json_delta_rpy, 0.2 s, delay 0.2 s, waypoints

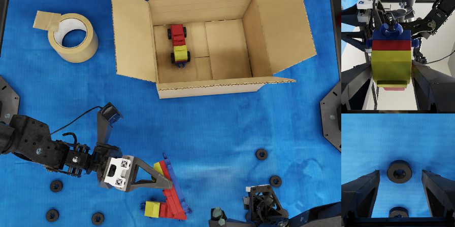R -232 -192 20, -1 -1 -100, 99 12 -1, 42. L -150 14 155, -21 -98 -1, 0 -1 100, 31. Camera -135 11 681, 21 -2 -98, 1 -100 2

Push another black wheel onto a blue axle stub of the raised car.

{"right": {"position": {"x": 2.0, "y": -2.0, "z": -20.0}, "rotation": {"roll": -0.7, "pitch": -1.1, "yaw": 0.4}, "grip": 0.77}, "left": {"position": {"x": 1.9, "y": 4.0, "z": -2.0}, "rotation": {"roll": 0.7, "pitch": -0.3, "yaw": -0.3}, "grip": 0.36}}
